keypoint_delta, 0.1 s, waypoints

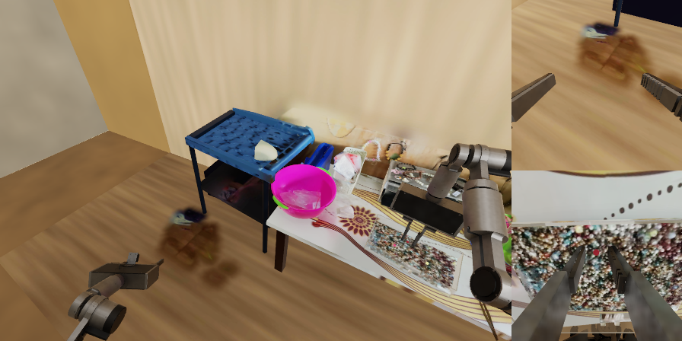R 455 621 456, 0 100 -1, 76 -1 -65, 25. L -381 747 472, 1 66 75, 100 2 -3, 92. Base. Camera 641, -1 61 79, 100 1 0

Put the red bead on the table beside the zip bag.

R499498500520500485483501517 L500500500 B500500500
